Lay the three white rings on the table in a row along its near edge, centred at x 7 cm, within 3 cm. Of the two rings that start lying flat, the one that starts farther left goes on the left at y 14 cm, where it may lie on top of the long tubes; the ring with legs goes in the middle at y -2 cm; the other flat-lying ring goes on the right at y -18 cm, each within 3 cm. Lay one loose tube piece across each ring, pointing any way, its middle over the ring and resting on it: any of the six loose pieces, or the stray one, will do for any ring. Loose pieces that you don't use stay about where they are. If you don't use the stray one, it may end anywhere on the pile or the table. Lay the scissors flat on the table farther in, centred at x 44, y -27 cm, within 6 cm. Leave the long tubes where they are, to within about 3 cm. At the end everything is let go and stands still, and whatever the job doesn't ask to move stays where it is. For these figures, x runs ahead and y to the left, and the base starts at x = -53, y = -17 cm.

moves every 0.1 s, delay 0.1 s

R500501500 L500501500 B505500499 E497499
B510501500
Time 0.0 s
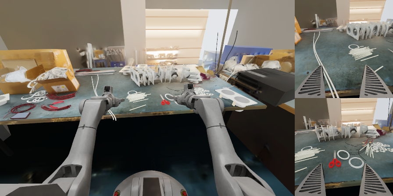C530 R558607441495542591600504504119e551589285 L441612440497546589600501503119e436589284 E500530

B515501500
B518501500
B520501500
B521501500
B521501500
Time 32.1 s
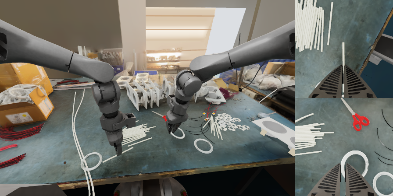C531 R532632373493598519595501531013e600514316 L463638341500600498551499414002e415496313 E500530

R477498487501481500490 L469499499
R477499486501480500490 L469499499e481494483
R477499486500480500490 L469499500e483492483
R477499486500481500490 L474496505
R477501485500481500490 L473497503501499498498
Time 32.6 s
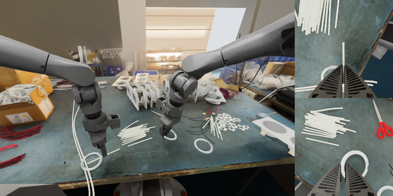C531 R520631365487598516579501561013e596513318 L446638340499600498551499414002e404495305 E500530

R477502484500481500490e489508507 L471500501
R477502484500481499490e489509507 L471502500
R478503483499481499490 L474507500e490500489
R478502483499480500490 L477511501e493501492
R478502485500481500490 L488512507
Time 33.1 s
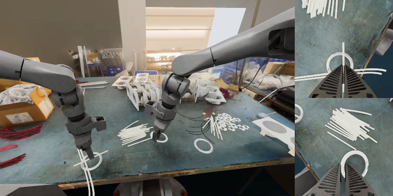C531 R508631357482598510550500586013e589514321 L430641339500600497552498414002e396496298 E500530

R478502484500481500490 L495514505
R477501483500481500490 L498513502
R477501484500481500490 L499510503
R476501484500481500490 L499505504501499500521
R476501484499481500490 L500502504501500500521
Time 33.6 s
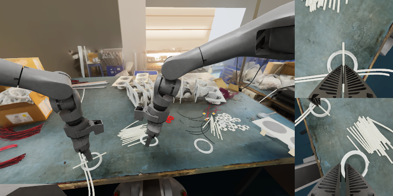C531 R498631350480598504522500598013e583514324 L429646340500600498552498415005e395498298 E500530

R476501484500480500490e482506505 L501500503501500500515
R475500486500481500490e482506505 L501500503
R477502483499481500490 L501500502
R476501485500481500490 L502500502
R475502485500481500490 L502500502
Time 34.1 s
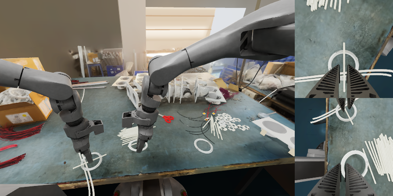C531 R487631341481598496487501599013e574515326 L428646340500600499553499415021e395499298 E500530

R476502487501481500490
R477505488501481501490
R478507488501481501490
R486505493500489500490
R490509495500493500490
